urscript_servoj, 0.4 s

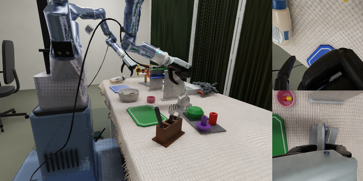R joints 68 -83 19 -99 4 73 -62, 486 -184 118, 6 4 -100, 100 6 6, 3, tips -11 83 127, -9 112 133, -16 85 83, -34 84 78, -53 89 76. L joints -53 -60 19 -71 119 52 -28, 351 346 93, -38 -1 -93, 65 -71 -26, 81, tips 20 47 129, 22 144 137, 23 85 77, 39 86 69, 57 92 62. Camera 102 -782 286, 27 92 -28, 96 -28 0
servoj([1.1896, -1.4520, 0.3243, -1.7328, 0.0785, 1.2804, -1.0767]) # right
rq_move(248) # right
set_thumb([-0.011, 0.083, 0.127]) # right
set_index([-0.009, 0.112, 0.133]) # right
set_middle([-0.016, 0.085, 0.083]) # right
set_ring([-0.034, 0.084, 0.078]) # right
set_little([-0.053, 0.089, 0.076]) # right
servoj([-0.9176, -1.0437, 0.3249, -1.2353, 2.0789, 0.9120, -0.4887]) # left
rq_move(56) # left
set_thumb([0.020, 0.047, 0.129]) # left
set_index([0.022, 0.144, 0.137]) # left
set_middle([0.023, 0.085, 0.077]) # left
set_ring([0.039, 0.086, 0.069]) # left
set_little([0.057, 0.092, 0.062]) # left

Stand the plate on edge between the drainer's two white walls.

servoj([1.2849, -1.5041, 0.3788, -1.5046, 0.3417, 1.2544, -1.1899]) # right
rq_move(255) # right
servoj([-0.8875, -1.0599, 0.3640, -1.1270, 2.1491, 0.9431, -0.4018]) # left
rq_move(80) # left
set_thumb([0.020, 0.050, 0.129]) # left
set_index([0.023, 0.140, 0.137]) # left
